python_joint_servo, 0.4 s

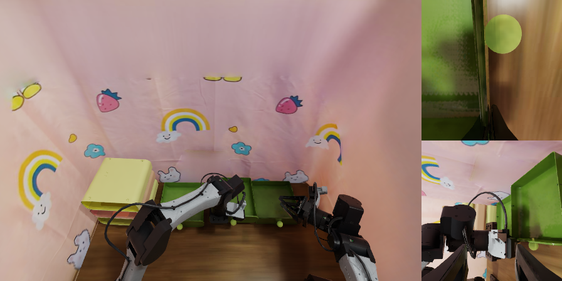R joints -15 45 35 -21 -62 48, 249 -224 238, 62 74 -24, 3 -34 -94, 44. L joints -50 118 98 -68 0 41, 258 -2 78, 2 -3 -100, -100 2 -2, 3. Camera -71 47 878, 69 -2 -72, -1 -100 2
right.servo_j([-0.268, 0.792, 0.609, -0.359, -1.076, 0.840])
right.gripper.move(0.044)
left.servo_j([-0.879, 2.067, 1.719, -1.187, -0.002, 0.709])
left.gripper.move(0.003)

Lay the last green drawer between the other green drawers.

left.servo_j([-0.862, 2.078, 1.631, -1.115, 0.005, 0.718])
left.gripper.move(0.000)
